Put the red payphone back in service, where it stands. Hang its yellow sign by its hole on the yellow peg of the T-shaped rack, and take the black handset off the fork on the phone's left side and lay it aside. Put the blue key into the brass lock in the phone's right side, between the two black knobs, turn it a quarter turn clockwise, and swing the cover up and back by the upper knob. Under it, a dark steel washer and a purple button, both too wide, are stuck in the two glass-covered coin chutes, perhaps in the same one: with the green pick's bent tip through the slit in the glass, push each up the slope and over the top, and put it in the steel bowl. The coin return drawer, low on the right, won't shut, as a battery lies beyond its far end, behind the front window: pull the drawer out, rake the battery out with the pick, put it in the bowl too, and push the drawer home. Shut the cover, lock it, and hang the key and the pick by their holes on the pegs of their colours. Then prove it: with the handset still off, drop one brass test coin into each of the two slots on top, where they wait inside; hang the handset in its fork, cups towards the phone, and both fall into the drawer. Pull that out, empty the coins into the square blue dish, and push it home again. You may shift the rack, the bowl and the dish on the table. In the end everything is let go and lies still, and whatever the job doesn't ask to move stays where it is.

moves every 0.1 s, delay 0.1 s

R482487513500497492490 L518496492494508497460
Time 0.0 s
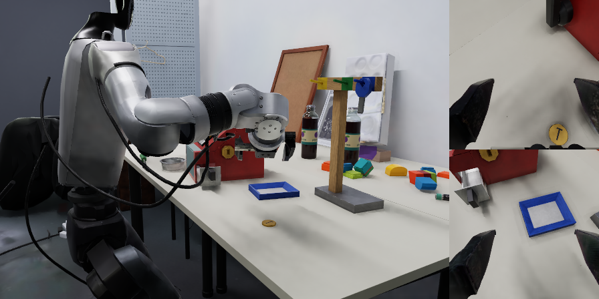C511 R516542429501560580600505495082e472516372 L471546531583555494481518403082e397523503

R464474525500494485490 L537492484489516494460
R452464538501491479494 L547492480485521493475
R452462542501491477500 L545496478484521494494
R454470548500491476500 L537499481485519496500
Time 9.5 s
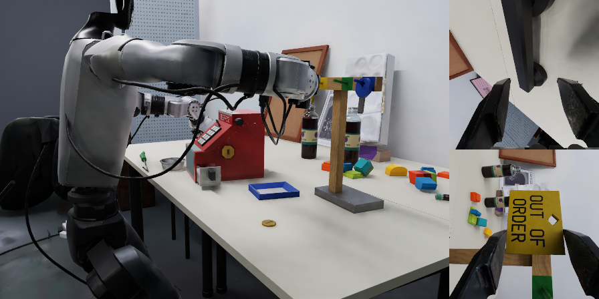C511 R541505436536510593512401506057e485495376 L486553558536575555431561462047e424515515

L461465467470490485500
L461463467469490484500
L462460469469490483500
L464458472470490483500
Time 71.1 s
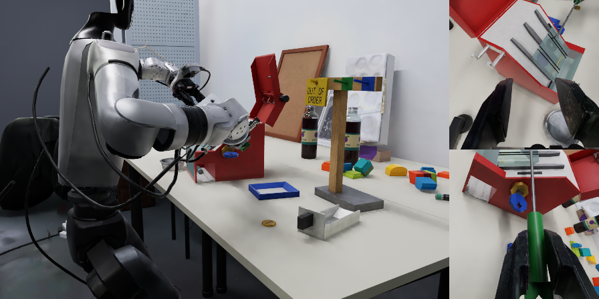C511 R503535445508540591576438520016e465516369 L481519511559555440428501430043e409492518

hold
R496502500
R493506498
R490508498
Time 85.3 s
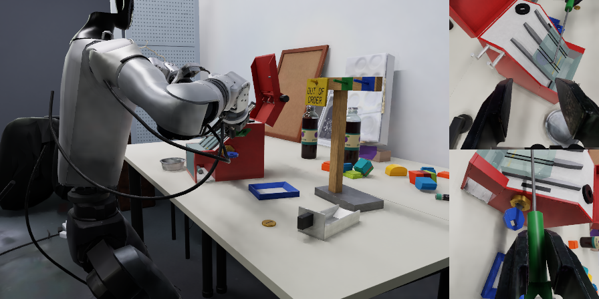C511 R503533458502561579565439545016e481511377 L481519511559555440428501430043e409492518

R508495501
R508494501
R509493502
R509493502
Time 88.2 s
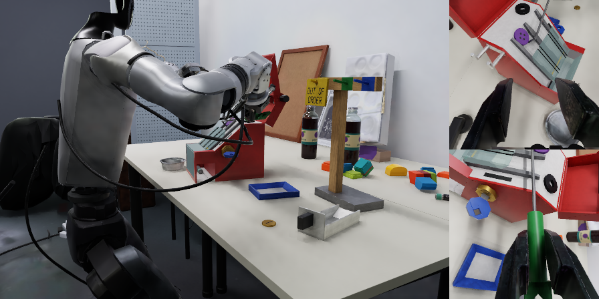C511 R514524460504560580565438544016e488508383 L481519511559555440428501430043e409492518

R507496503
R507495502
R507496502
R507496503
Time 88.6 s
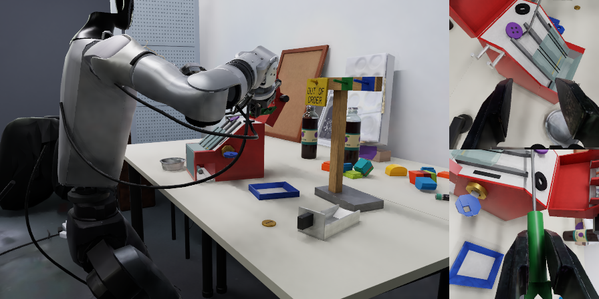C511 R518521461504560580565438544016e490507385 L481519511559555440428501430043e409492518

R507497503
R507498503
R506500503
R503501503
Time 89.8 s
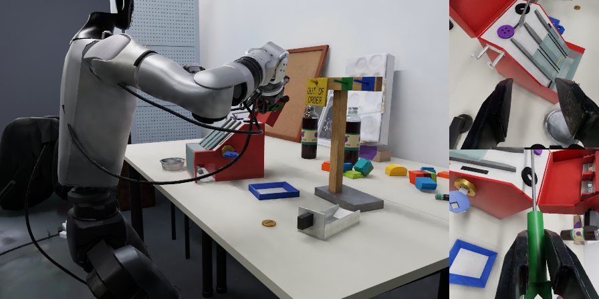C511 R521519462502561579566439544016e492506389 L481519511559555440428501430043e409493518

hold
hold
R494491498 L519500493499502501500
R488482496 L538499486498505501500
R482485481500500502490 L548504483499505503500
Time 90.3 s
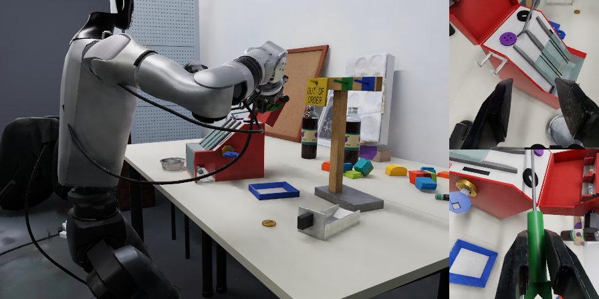C511 R520518462502561579566439545016e491505387 L486517509559552438426503432043e413495519

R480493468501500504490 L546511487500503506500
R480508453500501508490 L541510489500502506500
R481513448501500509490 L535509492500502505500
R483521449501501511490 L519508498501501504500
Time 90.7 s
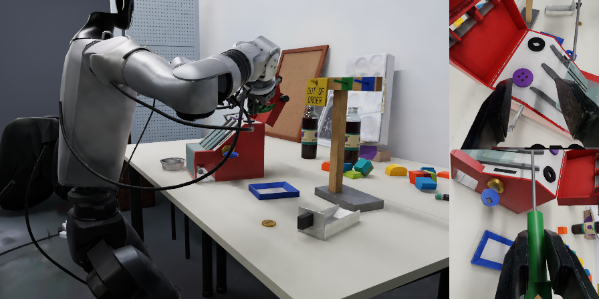C511 R514521448499564577571446545016e484503377 L503517502554552433422500437043e432500518

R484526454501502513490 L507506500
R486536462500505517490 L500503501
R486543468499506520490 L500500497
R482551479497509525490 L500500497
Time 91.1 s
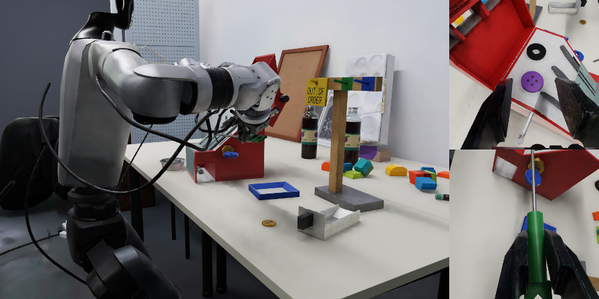C511 R508532433491564576581460543016e474504368 L506519503553554434423498437043e437500517

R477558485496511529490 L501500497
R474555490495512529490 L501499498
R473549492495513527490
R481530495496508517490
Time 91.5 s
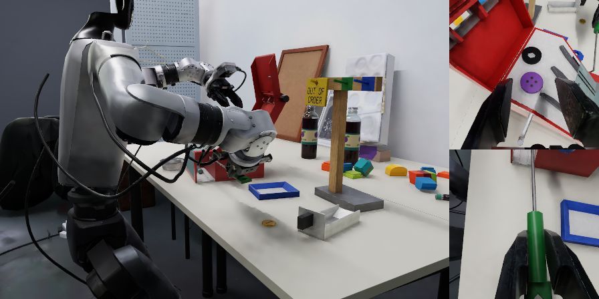C511 R500552427480562576594491532016e469511368 L506519502552554434422498437043e437500517

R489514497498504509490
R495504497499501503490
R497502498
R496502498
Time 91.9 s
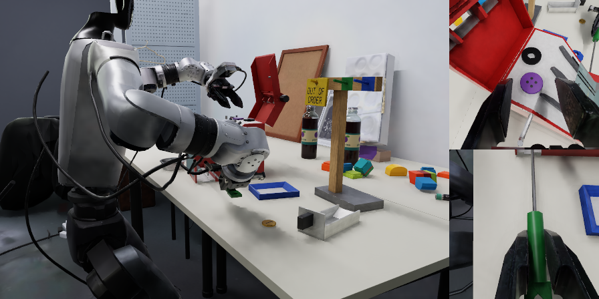C511 R497557427478561576596501528016e468513368 L506519502552554434422498437043e437500517

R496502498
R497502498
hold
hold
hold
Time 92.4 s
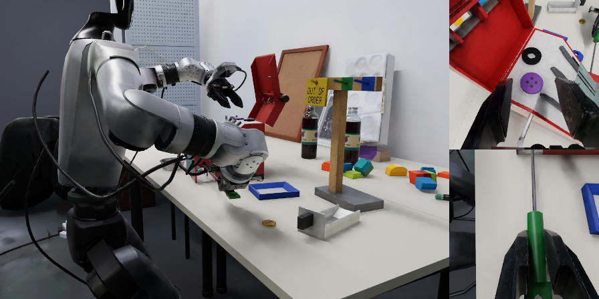C511 R496557426477561576596502527016e468513368 L506519502552554434422498437043e437500517

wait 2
R499500508 L502510497
R497500516 L505520494
R493499527 L505523494
R490500534 L504519496
R488500538500500501490 L502511499
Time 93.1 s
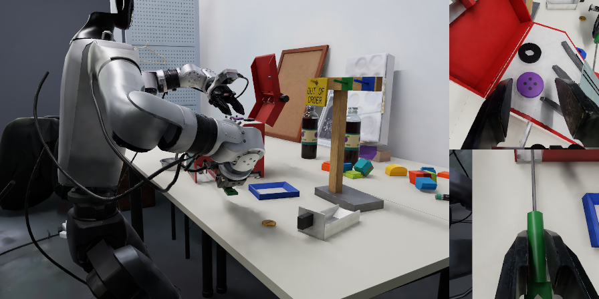C511 R495557433477561576596502527016e469514369 L507525500551554433421498439043e438502516

R487501539 L501506500
R486503537501500501490 L500503500
R487503535502500501490 L500502500
R488503533
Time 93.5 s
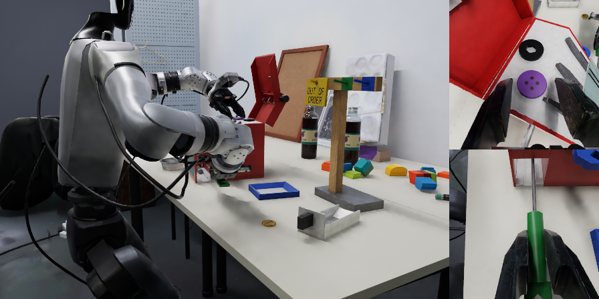C511 R491556446477559578596504526016e472518374 L508526499551554433421498438043e438503516

R489502532
R489502531500499499490
R489502531
R492502520
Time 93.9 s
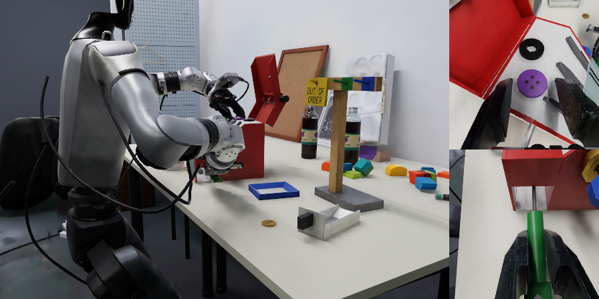C511 R488557458476557578596504526016e475523380 L508527500551554433422498438043e438504516

R496501510
R499504503
R499506504499499498490
R499508504
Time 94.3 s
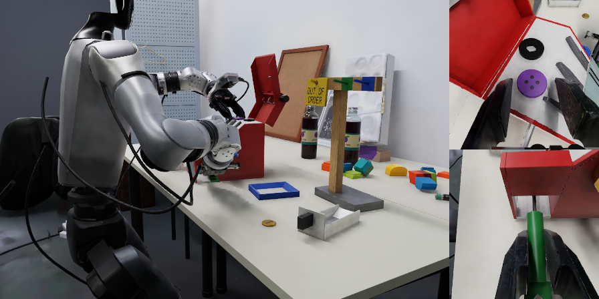C511 R487559461476558578596505526016e476525383 L508527499551554433422498438043e438504516

R499508504498499498490
R500504504
R499501504
R501499497
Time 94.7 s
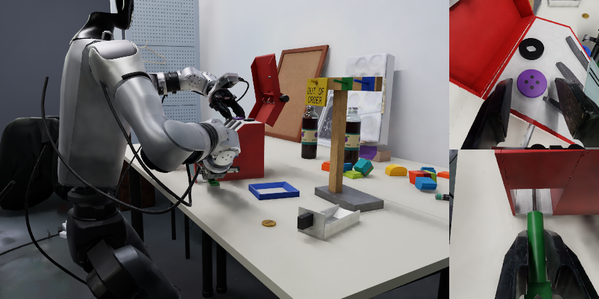C511 R487561461476560577596505526016e476525384 L508527499551554433422498438043e438504516

R503497492499499498490
R506497483
R509497477
R509495475
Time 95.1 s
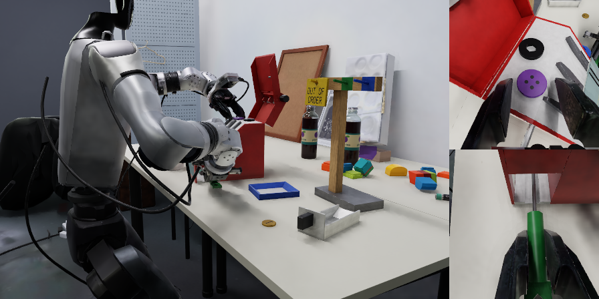C511 R488561456477562575597504526016e475523381 L508527499551554433422498438043e438504516

R510495474
R511495474
R511495474
R512495473
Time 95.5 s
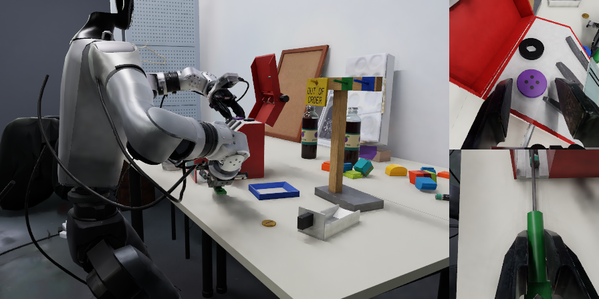C511 R491561445477562575596504526016e472519375 L508527499551554433422498438043e438504516

R512495473
R512495473
R512496472
R511497476
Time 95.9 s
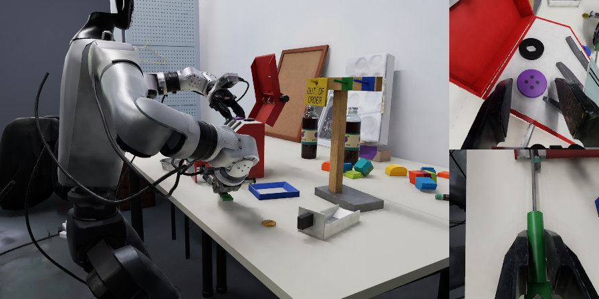C511 R494561434477562575596504526016e470515371 L508527499551554433422498438043e438504516

R510497481
R508498483
R508499483
R507494485
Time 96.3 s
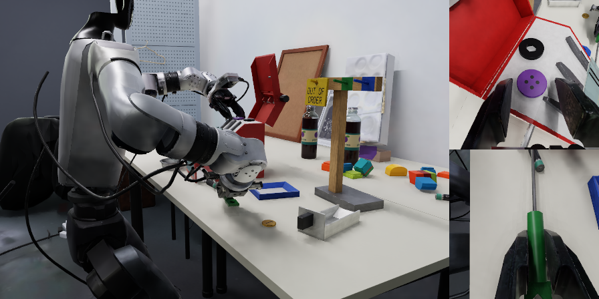C511 R496561427477561576596504526016e468514369 L508527499551554433422498438043e438504516

R506488488
R504489493
R503488498502500499490e498499498
R502488501e498500499
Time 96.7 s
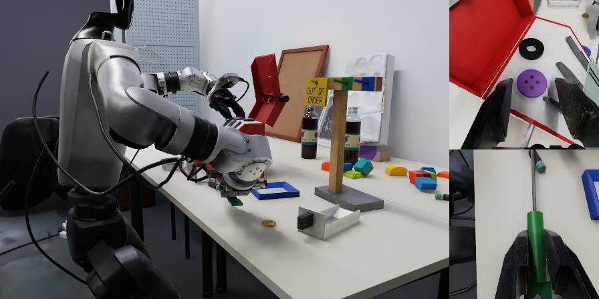C511 R498559422477561576596504526016e468512368 L508527499551554433422498438043e438504516

R503487501502500499490
R502489501
R502489500502500500490
R501490501
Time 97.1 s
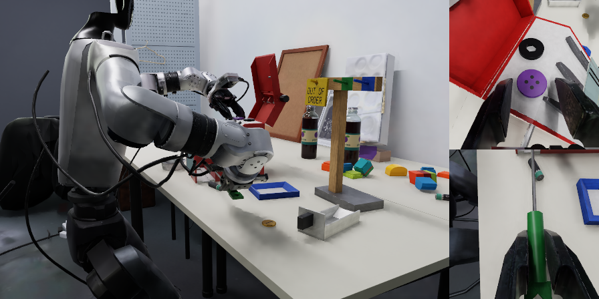C511 R498556422477560577596503527016e467511367 L508527499551554433422498438043e438504516

R502490501
R502492501
R502495500
R501498500
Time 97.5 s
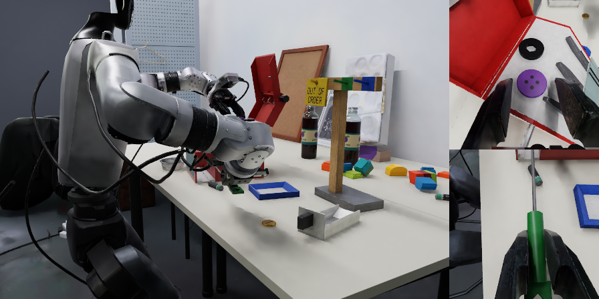C511 R498553423477559577596503527016e467510367 L508527499551554433422498438043e438504516

hold
R501498500
R502498500
hold
hold
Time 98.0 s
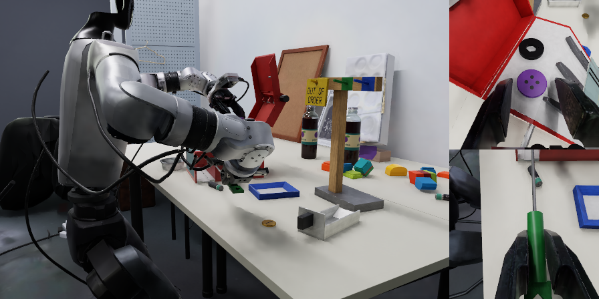C511 R498552423477559577596503527016e467510367 L508527499551554433422498438043e438504516

hold
R511489500496493490490 L500500500500500500482
R521478500491486479490 L500500500500500500482
R527473499486480472490 L500500500500500500490
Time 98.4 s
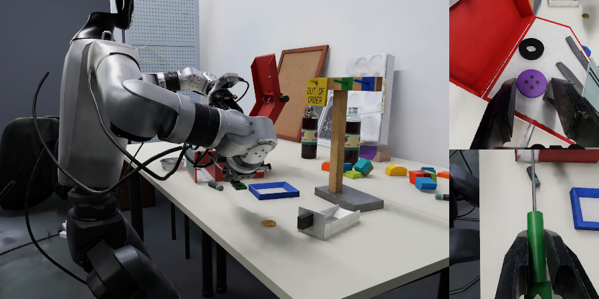C511 R501550423478562575595497531016e469508367 L508527499551554433422498438032e438504516

R527473498485479471490
R527475497485480472490 L492488504497496500500
R526478496484480472490 L484475508495493499500
R528480495484480472490 L468479508489483500506
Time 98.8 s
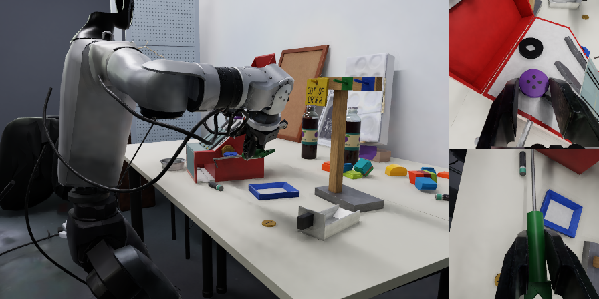C511 R511538423486580558578472557016e477502370 L506525501553553434423496436030e434503516

R529481495484480472490 L458491505485474500500
R529483494484481472490e515483512 L450498500488469503500
R529484495484481472490e514483511 L451491496493469503500
R529486494483480472490 L450492497500471507500
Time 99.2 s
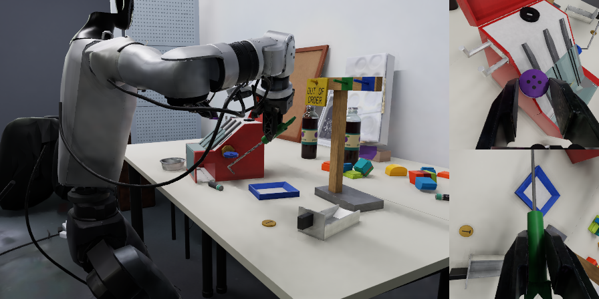C511 R522529423505591542548461579016e483498375 L488528506569552450452481414030e411501518

R530487496484480472490 L453492498506474509500
R530488496483480472490 L458495504514481511500
R531488496483481471490e509489511 L454509510520486517500
R531488496484481471490e507490509 L453532509519492522500
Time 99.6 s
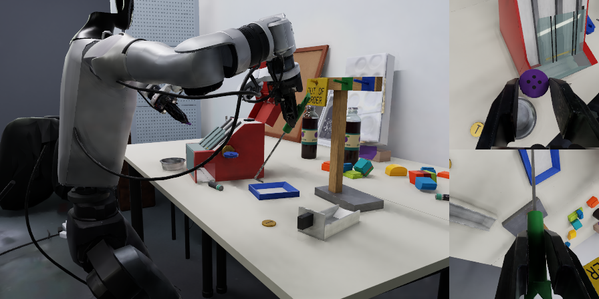C511 R531523423526592531516464592016e487494378 L471531506572564473483479404030e393496512

R531489495483480471490 L456544508516496523500
R529491496484482474490 L467547507512499518500
R528489498486483475490 L473548506509500515500
R524489498489486478490 L484532504505500509500
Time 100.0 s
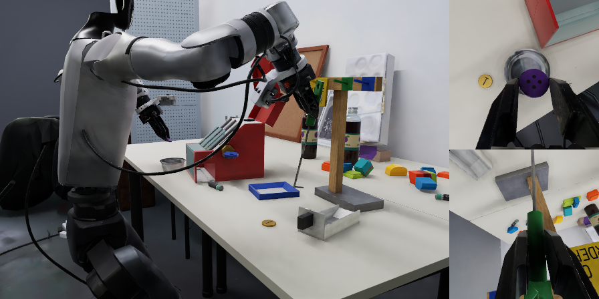C511 R541519422549584524483482597016e490492381 L456543507554583491491495401030e389497509

R522489498490488481490 L491517502502499505500
R514492499494493488490 L495507502
R508496499496497494490 L497504502
R503496501499499497490 L497503502
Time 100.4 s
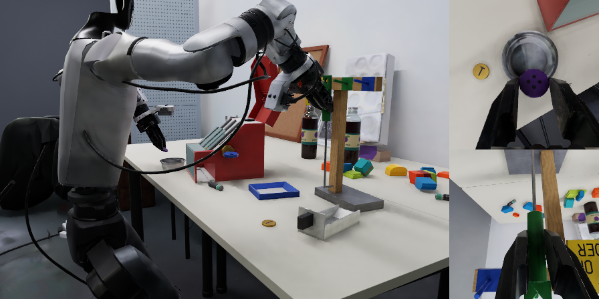C511 R548516422563574524466498594016e490492382 L453551508549587494491498400030e389498509

R502498501 L497503502
R502497502 L497502502
R502498501 L498501502
R502498500
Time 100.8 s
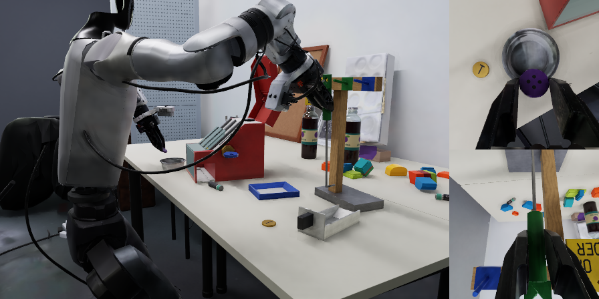C511 R548516422563574524465499594016e490492382 L452551508548588494492498400030e388498509

hold
hold
hold
hold
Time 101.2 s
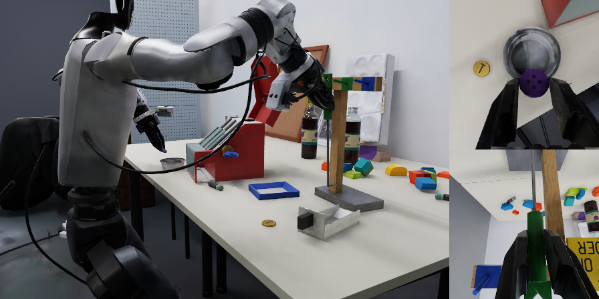C511 R549515422564573524465500594016e490492383 L452551508548588495492498400030e388498509

hold
R501500501501500499490 L513506499
R503499501 L524512498
R502500500500500498490 L520513495
R502501500 L505522494496498503500
R502501500500500498490 L501524495497499502500
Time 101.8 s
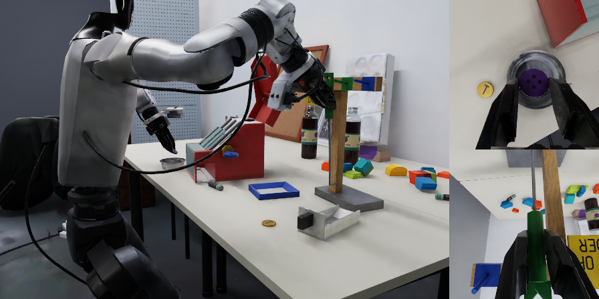C511 R550515422565572525465499594016e490492383 L460553508549587496491500400030e396496513

R503500499 L503523497
L501516498
L499509498
L499503498
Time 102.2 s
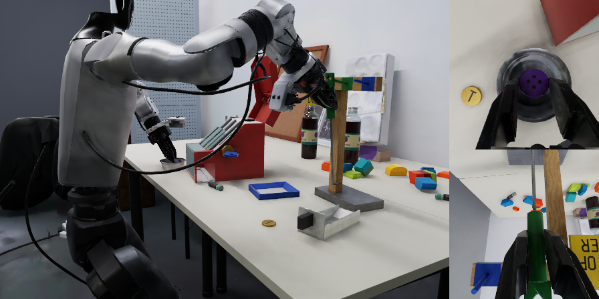C511 R550515422566571525465500594016e490493383 L461559508548587495491499400030e398500514

R502501501 L501500498
R504502502 L501500498
R505502501 L502500498
R505504500 L501500498
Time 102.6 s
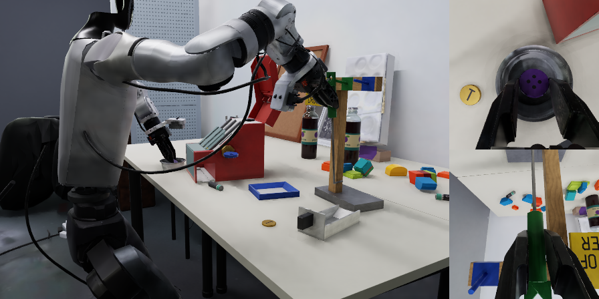C511 R551515423566570526465499594016e491493383 L461560508548588495491499400030e398500514

R506504501
R507504502
R508502502
R508502502
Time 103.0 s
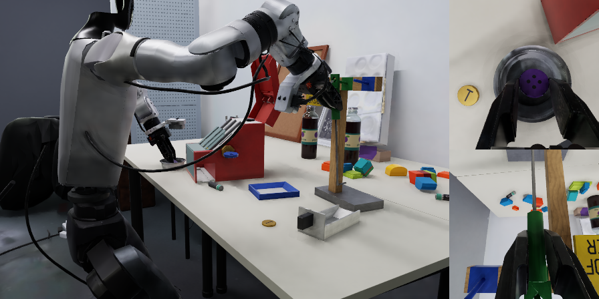C511 R553516423566571525465499594016e492493385 L461560507548588494491498400030e398500514

R508503502
R505502501
R502501500
hold
